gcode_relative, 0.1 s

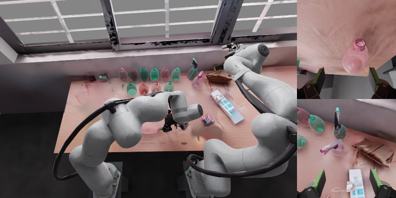R 634 -474 318, 44 20 -87, 41 -91 0, 88. L 321 -56 96, 8 63 -77, -100 3 -7, 87. Camera -107 8 1219, 49 1 -87, -1 -100 -2

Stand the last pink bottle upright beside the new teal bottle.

T1 G91 G1 X0.0 Y0.0 Z0.0 A0.0 B0.0 C0.0 S87.5
T2 G91 G1 X-0.2 Y1.8 Z-3.9 A0.0 B0.0 C0.0 S87.3
